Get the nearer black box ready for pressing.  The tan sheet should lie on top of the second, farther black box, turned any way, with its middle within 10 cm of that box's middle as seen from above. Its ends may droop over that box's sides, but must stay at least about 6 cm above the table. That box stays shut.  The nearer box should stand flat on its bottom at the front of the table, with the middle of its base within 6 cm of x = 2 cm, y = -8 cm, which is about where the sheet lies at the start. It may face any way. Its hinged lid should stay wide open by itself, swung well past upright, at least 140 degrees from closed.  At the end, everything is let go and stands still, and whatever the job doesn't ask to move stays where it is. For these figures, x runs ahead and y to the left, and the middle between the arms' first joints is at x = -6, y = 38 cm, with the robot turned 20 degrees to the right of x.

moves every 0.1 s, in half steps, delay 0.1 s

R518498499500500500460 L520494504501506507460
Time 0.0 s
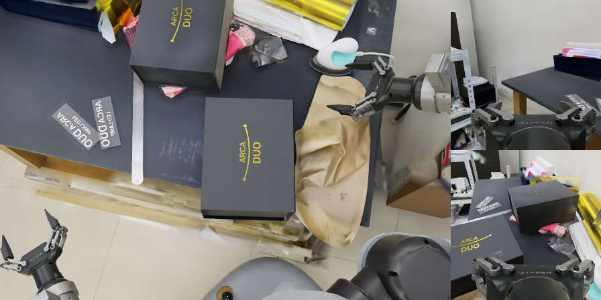C573 R556709356428562531540500592102e650674248 L389743288446521581583497556102e485741155

R534496497498498499460 L537486509503514514460
R554496501499500497460e503458482 L558484511505522519468e470474436
R564494502499500497474e503450477 L566478512506524522487e465470434
R550500499499502497486 L551490508503516514500
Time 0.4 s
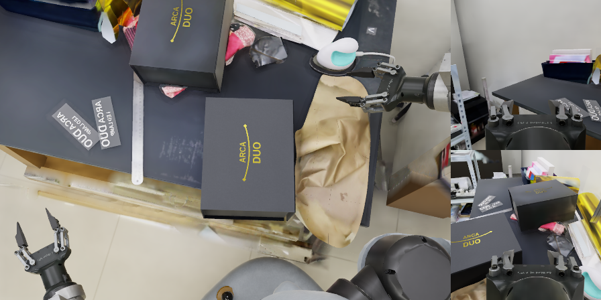C573 R562708355427562529538501593057e650670246 L397739290453513587588505547062e482738147

R549498501499502497494 L552486511505518515500
R556496495 L562478512506522522500
R549496503 L548488509502516516500
R549496503499500497500 L550490510502518516500
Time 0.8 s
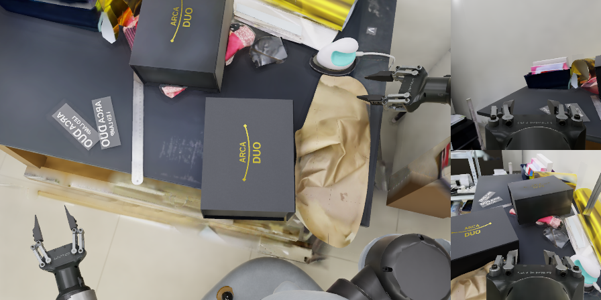C573 R571707355428563528537501593047e650666243 L407735292463504593592515536061e479735141

R555494497 L562480512504522521500
R549494503 L549490507503516514500
R549496501499500497500 L552492506503518514500
R555494497e499506497 L564488507504522521500
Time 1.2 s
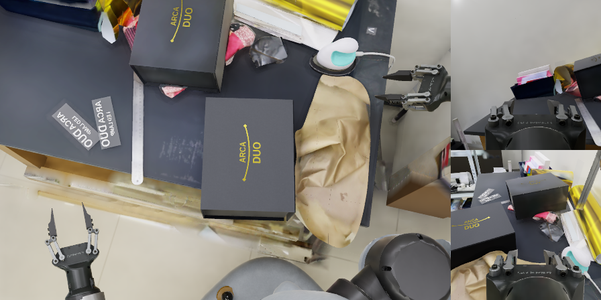C573 R580706354429564528537501593047e650664241 L417732294474498597594525525061e476733137

R549496503e499510497 L550496503504516517500
R546492504501502498500 L553500502503516514500
R553492498 L566498501505522519500
R548494500501500498500 L556498501504518517500
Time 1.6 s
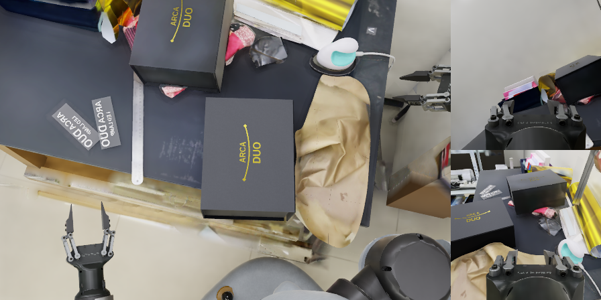C573 R590705353429566526536501593047e650664241 L431729295490491599591539512061e473730134

R549496501 L555502499502516516500
R555496499499498497500 L569496500505522519500
R549496501 L558498500503518514500
R524498504 L554500501502516516500
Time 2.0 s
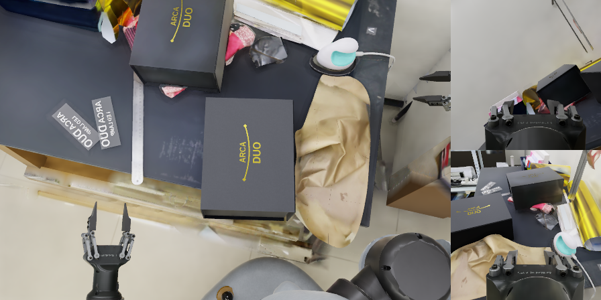C573 R599705353429566525534501594047e650663241 L442728295504488599587549503061e470729132

R508500501 L567494500504522521500
L556494499505518515500
L555498499507518516500
L569502496506522522500
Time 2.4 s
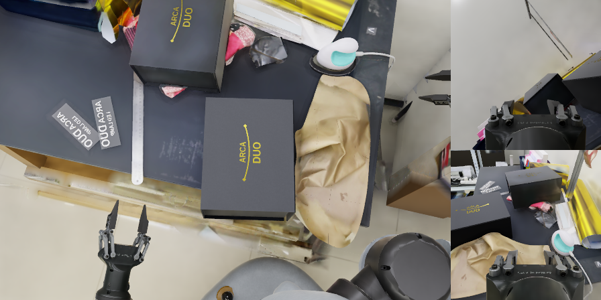C573 R602704353430566525535501594047e650663241 L455728295520486597579561493061e467728132

L553504498504516517500
L554506494505516515500
L567508491505520519500e469492502
L552508493502518516500e463490500
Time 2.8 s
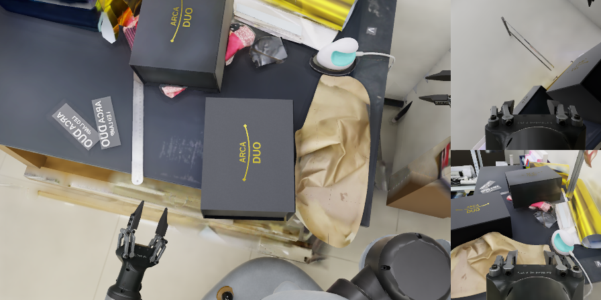C573 R602704353430567525535501594047e650662241 L466728294532486594570570486061e465728133

L553506492504518517500
L565510490506522522500
L556510490504518517500e467492506
L553508492504516517500e458490507
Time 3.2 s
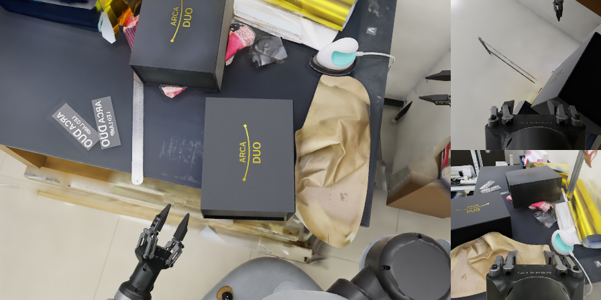C573 R602704353430567525535501594047e650662241 L480731291548489587556580479061e459727134

L565512488505520519500
L556504490505518515500
L553508492504518517500e459492516
L565512488507522520500e448490522
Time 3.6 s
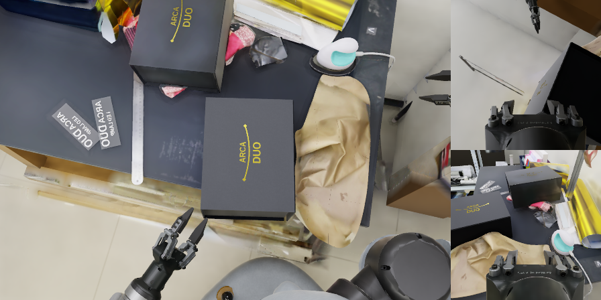C573 R602704353430567525535501594047e650662241 L490733289559493581544586475061e454726136

L550510488505518515500
L549516486504518517500
L559526483506522522500e457492526
L548516487505516515500e449486524
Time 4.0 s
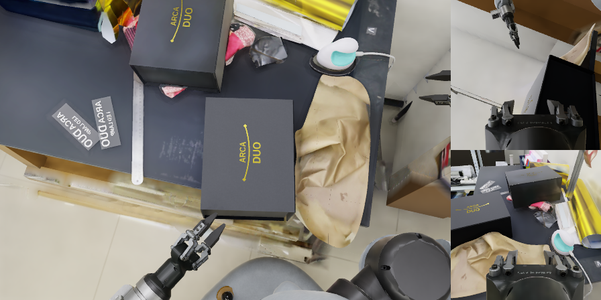C573 R602704353430567525535501594047e650662241 L503736286571500570526593474061e446725140

L545520486504518517500
L558524480504522521500
L544516488505516515500e464492529
L547516485505518515500e457488532
